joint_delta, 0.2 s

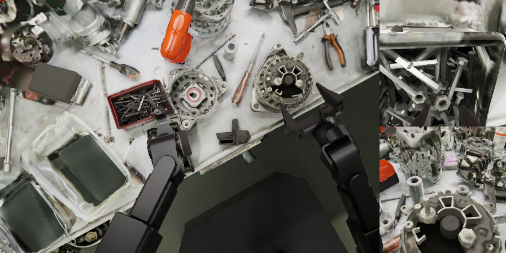R joints 1 4 -2 -114 -4 -1 42, 448 -227 187, 95 -1 -32, -1 -100 0, 99. L joints 63 -21 -91 73 87 38 -65, 495 104 59, 0 -7 -100, -24 -97 7, 22. Camera 455 74 1212, 6 -3 -100, -48 -88 0

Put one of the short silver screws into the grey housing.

L489508503485504496507501
